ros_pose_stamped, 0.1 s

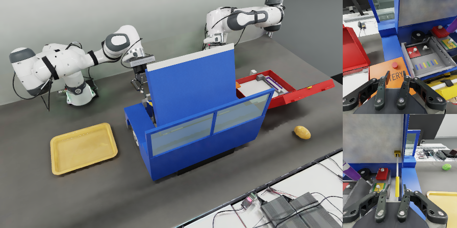R 475 -193 306, 75 1 -66, 1 -100 0, 42. L 424 246 255, 56 -13 -82, -23 -97 0, 42. Camera 1335 -459 1077, -64 29 -71, 41 91 0
right_pose: {position: {x: 0.4750, y: -0.1925, z: 0.3063}, orientation: {x: -0.910, y: -0.005, z: -0.414, w: 0.001}}
right_gripper: {position: 0.0418}
left_pose: {position: {x: 0.4236, y: 0.2462, z: 0.2555}, orientation: {x: 0.947, y: -0.112, z: 0.300, w: 0.035}}
left_gripper: {position: 0.0418}

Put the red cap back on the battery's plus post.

right_gripper: {position: 0.0422}
left_pose: {position: {x: 0.4336, y: 0.2564, z: 0.2587}, orientation: {x: 0.945, y: -0.124, z: 0.299, w: 0.039}}
left_gripper: {position: 0.0415}
